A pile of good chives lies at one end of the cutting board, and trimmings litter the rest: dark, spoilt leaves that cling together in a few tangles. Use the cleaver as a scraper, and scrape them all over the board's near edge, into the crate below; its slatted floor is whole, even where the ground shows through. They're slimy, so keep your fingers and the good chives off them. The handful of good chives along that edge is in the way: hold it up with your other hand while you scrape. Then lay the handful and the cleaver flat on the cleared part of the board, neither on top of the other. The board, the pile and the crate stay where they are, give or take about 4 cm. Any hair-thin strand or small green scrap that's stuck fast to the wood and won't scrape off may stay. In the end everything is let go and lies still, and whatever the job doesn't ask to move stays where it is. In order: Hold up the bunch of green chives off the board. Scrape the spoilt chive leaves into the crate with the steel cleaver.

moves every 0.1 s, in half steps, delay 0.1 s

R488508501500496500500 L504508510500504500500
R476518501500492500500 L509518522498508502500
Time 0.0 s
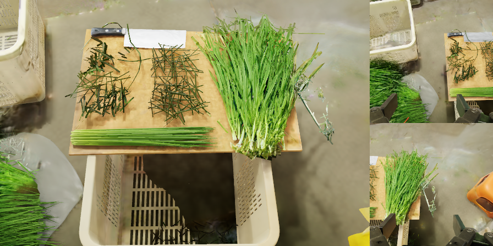C562 R591615348501587550600499500087e571572196 L410617349498588548600503499088e425572198

R444538505500480500500 L522540547496518504494
R416554510500470498500 L534558572494528506494
R381572514500460500500 L545582602492540508491
R359586515500454500500 L552598620488546509500
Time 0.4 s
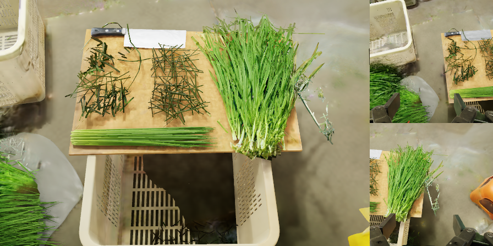C562 R585621348498588548600498508087e574572197 L413622354500588548600505491082e423567203

R347594516500450500495 L555608631486550509494
R345598516500448500495 L555610639487550511500
R347600516500446502495 L553606644487550511495
R349600518498446502500 L551604646487550513500
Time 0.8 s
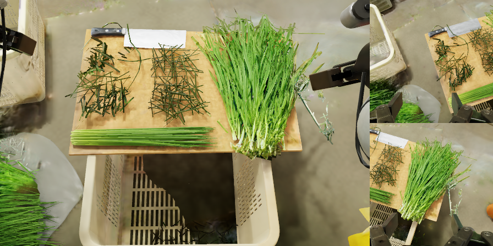C562 R564635349487588546595497532082e585569200 L421637370507590543594508468076e416552225

R349602518496448500500 L553604648489550511494
R351602519496448500500 L553602648489550511500
R351604519494448500500 L553604648491550510494
R351608521494448500500 L551604648491550512500
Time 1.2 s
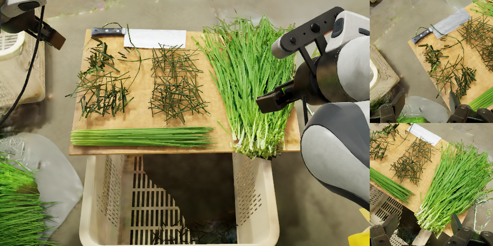C562 R542649350476588542583496556082e593558216 L430653388512593535583510444069e416544257

R353608523494450498500 L551604648493550512495
R353606529494450498500 L552604650493550512500
R353604533494450496495 L553604648493550512494
R354604537496450494495 L555606645491550510500
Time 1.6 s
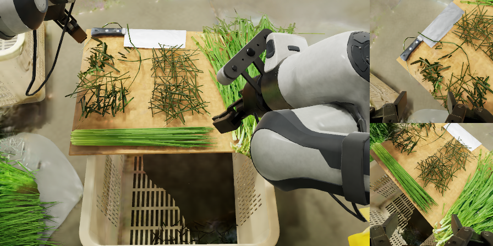C562 R521665350465588531565498576082e592546245 L437669407514595527565512425064e427548286

R354604541498452494494 L559604643490550508494
R368598541500456492500e294510624 L559604643488550507500
R386574540506462494500e299516570 L539574606492534502500
R378578538506456496500e263534532 L535572598492534502500
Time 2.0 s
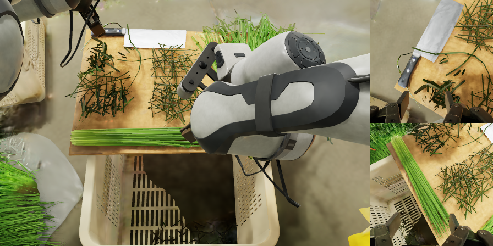C562 R504679351460590520547502588076e577544270 L446685425513597519545511411058e436561309

R365592533504450496500e251556516 L533574592492540502500
R374600536504448496500e260574516 L532578586490546504494
R390606542508448492500 L526586585490550506494
R422604536506454492500 L516586573492548508494
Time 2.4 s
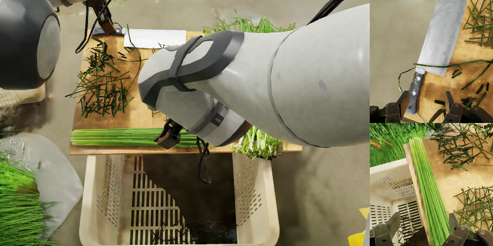C562 R487690352456589509524502597076e549549275 L451696436514598512527508404055e438575322

R441594527504458494500 L509580562492544508500
R459568522502468500500 L502560548494534506500
R469542520500478504500 L500540536494528506500
R477516517500488506500 L497518526496518504500
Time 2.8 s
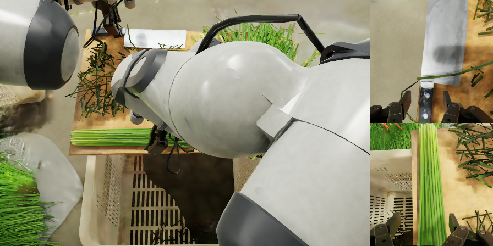C562 R479705354461592501504500600076e529560277 L453709444513599506508505400052e438588331

R481498513500494508500 L497502516498512502500
R482490509500496508500 L497494510498508502500
R484490507500498508500 L496492504498508502500
R486490505498498508500 L494494502498508502500
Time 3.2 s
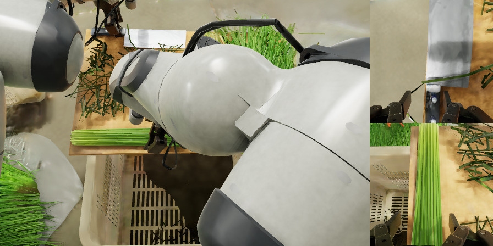C562 R478707355461592500500500600076e526562278 L453711446512599505504505400052e438593334

R486492505498498508500 L494496502498506502500
R490492504498500506500 L496496502
R494494504 L496498502
R496496500
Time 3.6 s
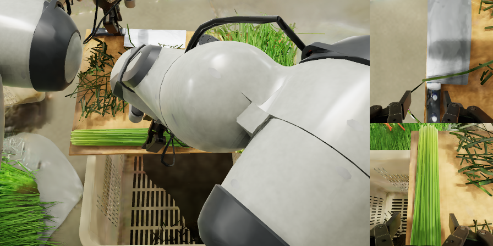C562 R477706356459591500500500600076e526562279 L453710446511599504502504400052e438593334

R496498496
R498498496 L502504500
hold
hold
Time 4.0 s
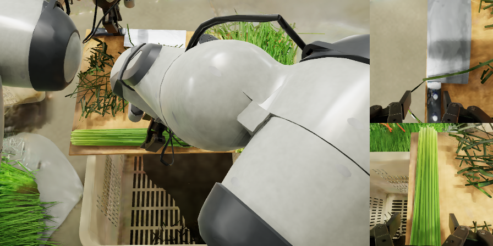C562 R476706356458591499500501600076e526563279 L453710446511599504501504400052e437593334

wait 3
R500500500 L500500496
R498504500 L502502492
R494508500502498500500 L503506488
R490514500 L505508484
R488520503 L505512484
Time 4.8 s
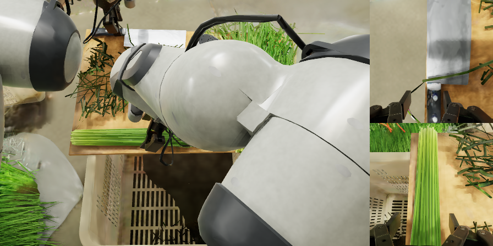C562 R476706356458591499499500600076e526563279 L453710446512599504501504400052e437594334

R488524505 L503514488
R492524508 L502510492
R495528510502498496500 L502512494
R497532512 L502514496
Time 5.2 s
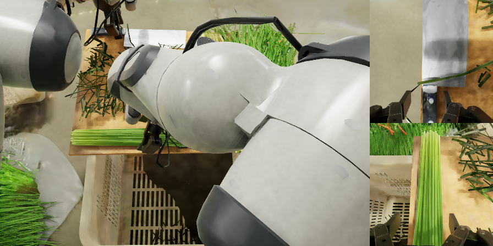C562 R474707355457590499499501600076e526563279 L453712445512599503501503400052e438594334

R497534512 L502518498
R497534510 L502520498
R497532510 L502518498
R497530510 L502516500
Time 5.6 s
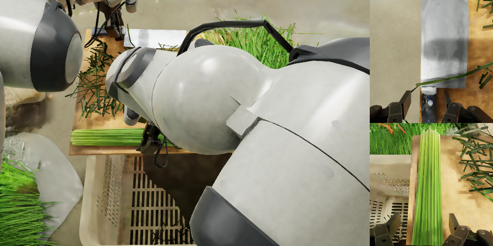C562 R473708355457590499499500600076e524564280 L454713444512599503501503400052e438594334

R498526510 L502516500
R500522510 L502516500
R500520510 L502516500
R500518508 L502516500
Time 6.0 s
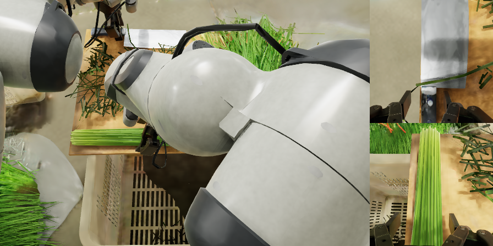C562 R473710355457590499498500600076e523565280 L454713444512599503501503400052e438594334

R500518508 L502516500
R500514504 L502516500
R500508502 L502516500
L502516500
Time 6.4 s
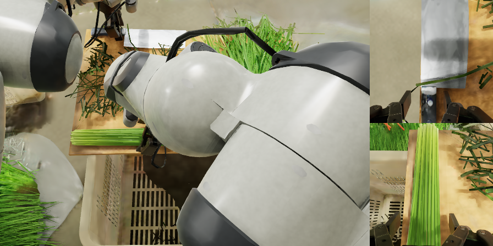C562 R473712356458591500498500600076e522567280 L454713444512599503501503400052e438594334

L502516500
R500494498 L502516500
R500494498 L502516500
R502494498 L502516500
R502494498 L502516500
R502494498 L502516500
R502494498 L502516500
R500494498 L502516500
R500494498 L502516500
R500494498 L502516500
R500494498 L502516500
R500494498 L502516500
R502494498 L502516500
R502496498 L502516500
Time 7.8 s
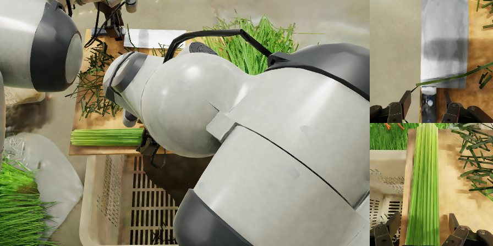C562 R473712356458591500498500600076e521567280 L454713444512599503501503400052e438594334

R504498496 L502516500
R504500496 L502516500
R504502496 L502516500
R504502496 L502516500
R506504494498498500485 L500506500
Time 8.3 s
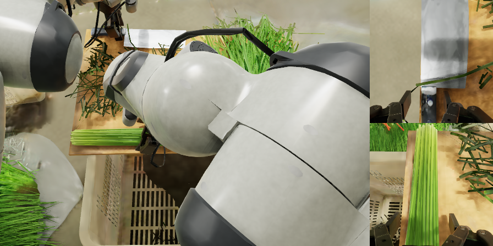C562 R473712357458591500498500600076e521567280 L454713444512599503501503400052e438594334

R506504494498498500485 L500494500500500500500
R504504496500498500474 L500494500500500500487
R504502500500498500488 L500492500500500500487
R502500500500498500469 L500492500500500500477
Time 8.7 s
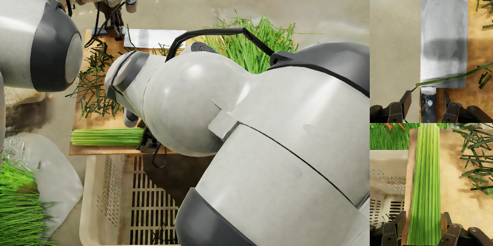C562 R473712356458591499498501600055e521567281 L454713444512599502501502400045e438594334

R500500500500498500479 L498492500502500500489
R500500500500500500460 L498488500502500500461
R500502500500500500460 L498486502502500500471
R500492500500500500460 L498484502502500500471
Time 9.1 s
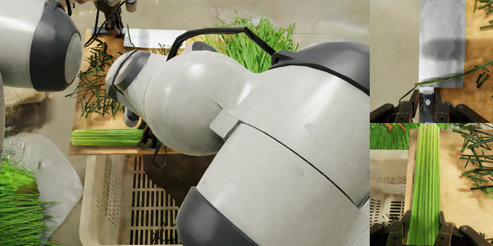C562 R473712356458591499498501600044e522567281 L454712444512599502501502400029e438594334

R500482500500500500460 L498480502502500500471
R504452500 L498470502
R510422502 L496460504
R524382501 L486448505508500504490
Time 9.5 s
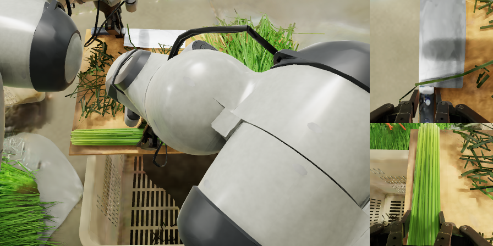C562 R474711356458591498497500600044e523566280 L454712444512599502501502400029e438594334

R534354494 L474440505512500505490
R556354493 L452436506520500509490
R576366494498504504490 L434436503527500511490
R604400505498506504490 L414442502535502512490
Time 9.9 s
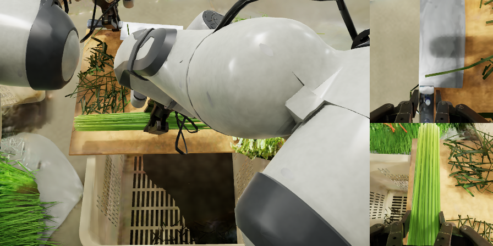C562 R481694359460591499495499600044e535556278 L450708448508599509500509400029e437591333

R625430518498506504490 L404448501539506512490
R636452529498506502490 L406458499537512510490
R638464539 L410464498532516506490
R639466547 L428470500526524503490
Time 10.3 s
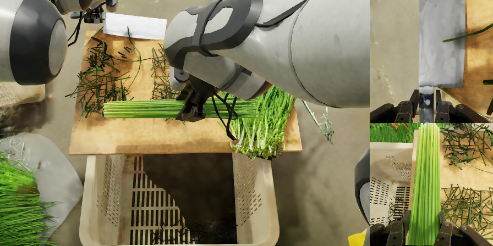C562 R501685362459591498497501600044e554548278 L437704452503596528494528404029e434585330

R639464553e587486510 L446472501522530501490
R639462557 L468474498516534499490
R639458561504502504490 L484474493510536498490
R637456563506502504490 L494474490506532498490
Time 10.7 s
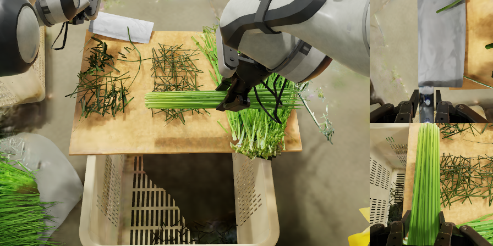C562 R525683367459591497498503600044e564547280 L429704454507593537479538410029e426583330

R637456565 L499474488504528498490
R634456569 L501474488502518498490
R634458573 L501476488502510500490
R609464567 L501476488
